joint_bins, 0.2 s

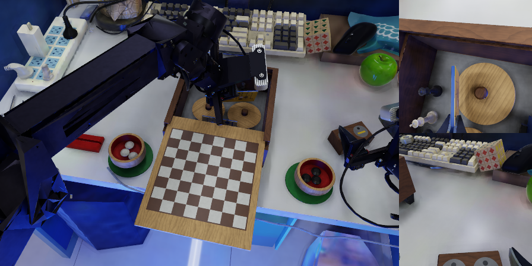R joints -9 115 48 51 -34 -9, 498 -289 88, 87 42 -25, 43 -90 -2, 87. L joints -30 148 143 -48 15 53, 538 -38 100, 36 -51 -78, -93 -16 -33, 3. Camera 75 -28 605, 57 8 -82, 13 -99 0

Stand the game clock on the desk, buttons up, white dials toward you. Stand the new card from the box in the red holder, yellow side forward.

114 156 125 169 108 129 255 128 128 122 133 128 128 0
